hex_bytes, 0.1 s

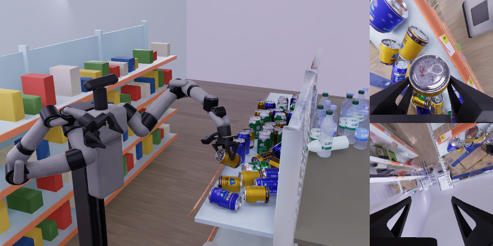R -256 517 1262, 81 36 -47, 58 -30 76, 89. L 178 692 1477, 13 95 -29, -52 31 79, 65. Base. Camera 795, 0 34 94, 100 0 0

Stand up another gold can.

8008008008008008000318097DB7EF8938D07086D6800800800
